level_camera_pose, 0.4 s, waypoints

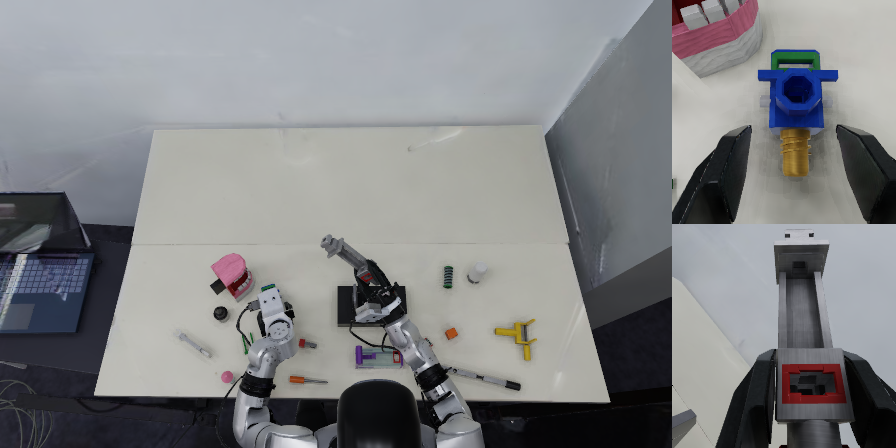R 50 960 378, -53 -34 78, 65 -75 12, 34. L -163 1097 327, -23 71 67, 94 -2 34, 53. Camera 1138, -1 89 45, 100 1 0
R513740345447466578565425512034 L459774332477571567594498534053

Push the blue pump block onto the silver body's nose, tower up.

R513740345447466578565425512000 L458781336477571567594499534054
